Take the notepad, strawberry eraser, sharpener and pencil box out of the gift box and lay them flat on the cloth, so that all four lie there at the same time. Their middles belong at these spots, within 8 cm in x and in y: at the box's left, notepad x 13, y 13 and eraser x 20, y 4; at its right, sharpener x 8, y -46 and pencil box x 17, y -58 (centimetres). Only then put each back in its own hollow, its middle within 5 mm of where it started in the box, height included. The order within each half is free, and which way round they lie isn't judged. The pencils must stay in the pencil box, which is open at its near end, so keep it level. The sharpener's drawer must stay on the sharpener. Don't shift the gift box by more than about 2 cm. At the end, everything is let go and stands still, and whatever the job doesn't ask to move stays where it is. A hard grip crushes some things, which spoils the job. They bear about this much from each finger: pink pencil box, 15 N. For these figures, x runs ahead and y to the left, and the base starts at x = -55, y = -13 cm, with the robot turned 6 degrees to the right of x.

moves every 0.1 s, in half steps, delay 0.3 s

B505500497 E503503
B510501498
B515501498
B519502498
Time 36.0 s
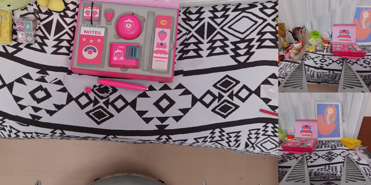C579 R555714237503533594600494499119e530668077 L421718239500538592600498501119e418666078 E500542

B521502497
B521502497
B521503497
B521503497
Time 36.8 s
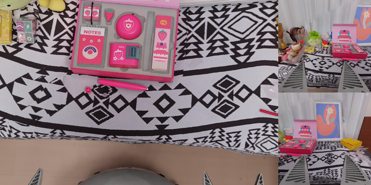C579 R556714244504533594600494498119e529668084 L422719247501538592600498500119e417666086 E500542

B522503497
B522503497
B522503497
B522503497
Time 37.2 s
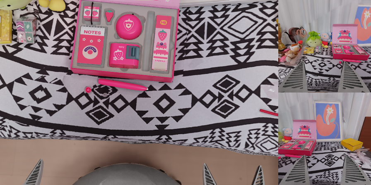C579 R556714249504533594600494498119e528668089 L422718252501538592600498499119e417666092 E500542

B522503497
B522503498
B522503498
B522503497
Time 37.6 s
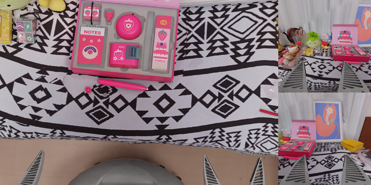C579 R556714254505533594600494497119e528668094 L422718258502538592600498499119e416666097 E500542

B521503497
B521503497
B521503497
B522503498
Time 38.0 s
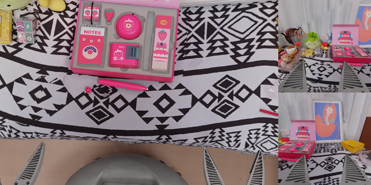C579 R556714258505533594600494497119e527668099 L423718263502538592600498498119e416666102 E500542

B522503498
B522503497
B522503497
B522503497
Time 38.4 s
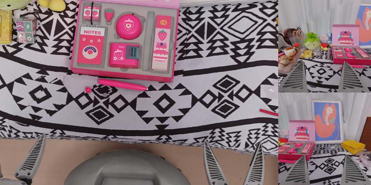C579 R557714263506533594600494496119e527668103 L423718269503538592600498498119e415666108 E500542

B522503497
B522503497
B522503498
B522503498
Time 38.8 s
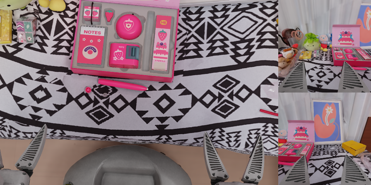C579 R557714268506533594600494495119e526668108 L423718274503538592600498497119e415666113 E500542

B522503497
B521503497
B521503497
B521503497
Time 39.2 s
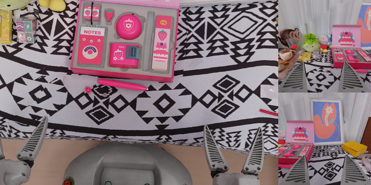C579 R557714273507533594600494495119e526668113 L424718279504538592600498497119e414666119 E500542

B522503497
B522503498
B522504498
B522504497
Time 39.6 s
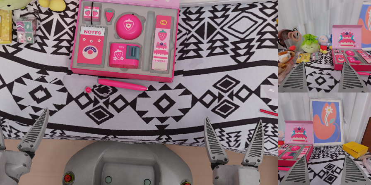C579 R558714277507533594600494494119e525668118 L424718285504538592600498496119e414666124 E500542

B522503497
B522503497
B522503498
B522503498
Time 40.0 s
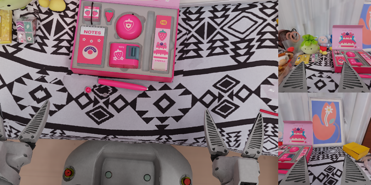C579 R558714282508533594600494494119e525668123 L424718290505538592600498496119e413666130 E500542

B522503497
B522503497
B522503497
B522503497
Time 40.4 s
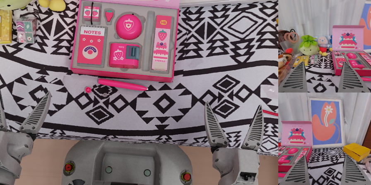C579 R558714287508533594600494493119e524668128 L425718295505538592600498495119e413666135 E500542

B521503498
B521503498
B521503497
B522503497
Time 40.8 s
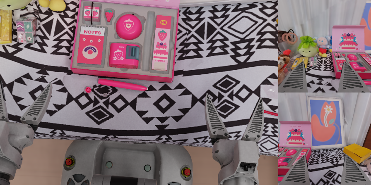C579 R559714291509533594600494493119e524668133 L425718301506538592600498495119e413666141 E500542

B522503497
B522503497
B522503497
B522504498
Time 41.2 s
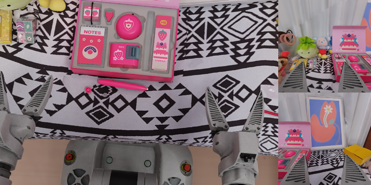C579 R559714296509533594600494492119e524668137 L426718306506538592600498494119e412666146 E500542

B522504498
B522504497
B517503498
B512502499
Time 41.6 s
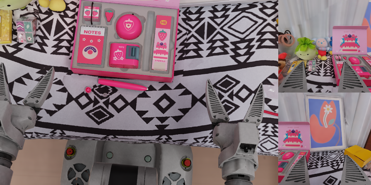C579 R560714301510533594600494492119e523668142 L426718312506538592600498494119e412666151 E500542

B507502499
hold
hold
hold
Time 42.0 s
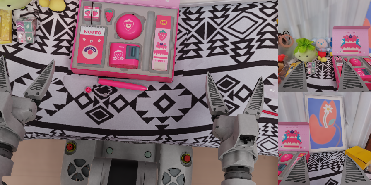C579 R560714305510533594599494492119e523668146 L427718316507538592600498493119e412666156 E500542

hold
R489506511503490494460 L511508509499508506500
R476510522505478487460 L522514518499516510500
R458518542510460479460 L540524534496532520500
R443522558515446472478 L551532545495544529500
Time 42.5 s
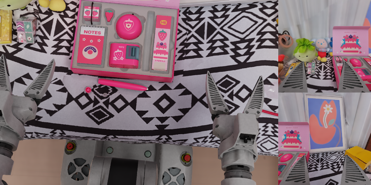C579 R559714305509533594600494493109e525669147 L427718317507538592600499492119e410667157 E500542

R436524565517438466488 L557530551495548533500
R434520567517434464500 L555530551495548533500
R438518564515434464500 L553528549493546531500
R442516564514434462500 L549524549493544531500
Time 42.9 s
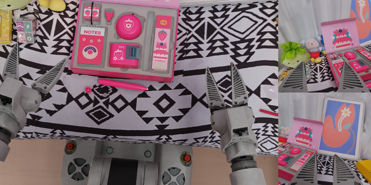C579 R550720313485527595595478522053e539680152 L435723323523543587594513469119e398676168 E500542

R448516559512434461500 L543520548491542531500
R451514557512434459500 L537520545489540531500
R455510553512436457500 L534520541487536529500
R463508552512440457500 L532518539487534527500
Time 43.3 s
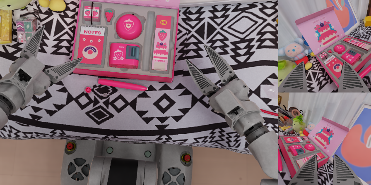C579 R537726323449528581567454558052e565694171 L446729332540555574574528439119e378684194 E500542

R471506547510442455500 L522514536485532528500
R478502546510446455500 L514510535485530528500
R486498546512450457500 L506504536486526525500
R490494545512454459500 L500498536486522523500
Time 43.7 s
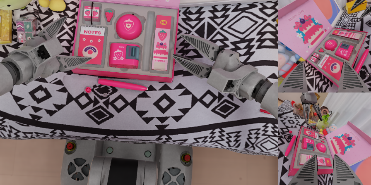C579 R526731330427543553520439576052e585698201 L456735337546570554549531419119e367681227 E500542

R492492543510456463500 L497494532484518522500
R492490541511460465500e506462626 L495488533486516519500
R490492539511462467500e502458616 L495484535487514515500
R498492536509462465500 L497486532485512514500
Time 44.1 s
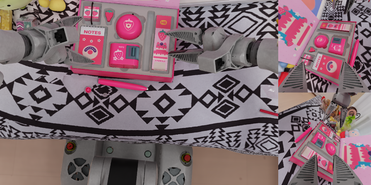C579 R521737334427563527472438573052e592694229 L460741338542585533526524406119e365669255 E500542

R493488535508462463500 L501486528485510516500
R485488530508460461500e491430609 L503484526488510517500e539442587
R493484527511456453500e503390614 L502482522492510525500e549430592
R506468540517454446500 L497470528497512530500
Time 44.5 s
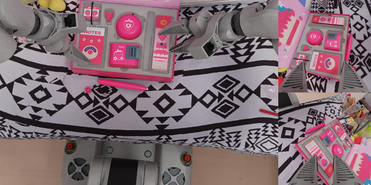C579 R518740336441580508438448559052e591687252 L460744339534593515512511401119e371661275 E500542

R506462544518450440500 L499470528499514534500
R502464540518446436500 L500478522500516538500
R500468542518462454500e448386584 L504482524503510526500
R490474541516480476500 L509484527505504514500
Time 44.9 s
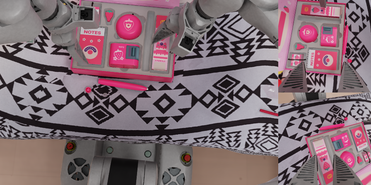C579 R517745334472596494408475531052e588670273 L460745338515599503501502400119e382650292 E500542

R494514521507492491500 L503522510e526484516
R499542508 L503542506e515498509
R500532502e498490504 L501524510
R498512496e500482504 L500508502
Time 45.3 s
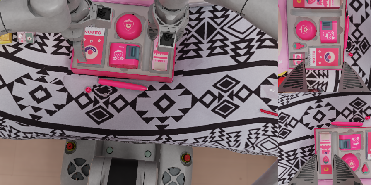C579 R517743339500600499400500508052e580653287 L460746341499600502493502400119e394640303 E500542

R495488513
R497492508
R496496504
R496496504
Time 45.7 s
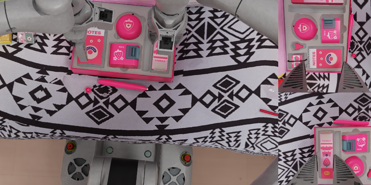C579 R517749338501600498400501507052e578652288 L460750342498600503494503400119e396640304 E500542

R496498502
hold
hold
hold
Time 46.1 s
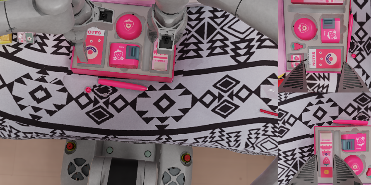C579 R517749339501600499400501507052e578652288 L460750342498600503494503400119e396640304 E500542

R500506502 L500508500
R500514502 L500516500
R500516500 L500516498
R502520498e499474506 L500516498e504488504
R502522498e499468508 L500518502e507484505
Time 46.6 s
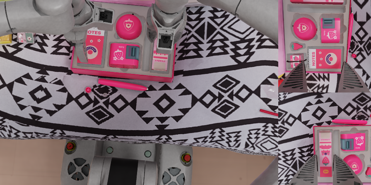C579 R517749340500600499400501507052e578652288 L460751342498600503494503400119e396640304 E500542

R499504512 L501508514
R501508506 L503508508
R504514500e498484504 L502510502
R506514499e498478504 L500510500e504488504
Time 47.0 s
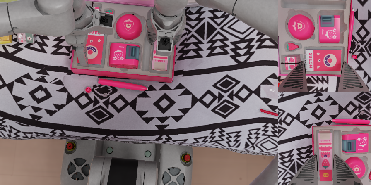C579 R516752339500600499400500507052e577649289 L460755341498600502494502400119e397640304 E500542

R501502506 L500510500e504484504
R500504504 L501502508
R502510500 L501506508
R504510500e498486502 L500504504
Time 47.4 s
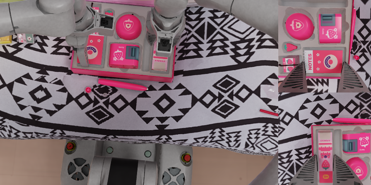C579 R516754339500600499400500507052e577647290 L460758340498600502494502400119e398640305 E500542

R506508497e500484502
R502498504
hold
hold
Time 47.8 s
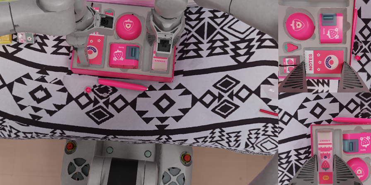C579 R516756339500600499400500507052e576646291 L460758341498600502494502400119e399639305 E500542

R504502498
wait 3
R500500500500500500491 L500500502500500498460
R500500500500500500491 L500500502500500498460
L500500502500500500460
L500500500500500500460
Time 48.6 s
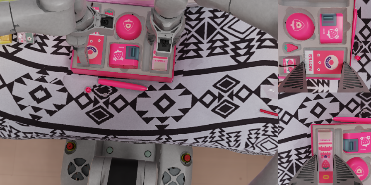C579 R517756340501600499400501507050e576645291 L460758341498600502494502400117e399639305 E500542

L500500500500500500460
hold
hold
hold
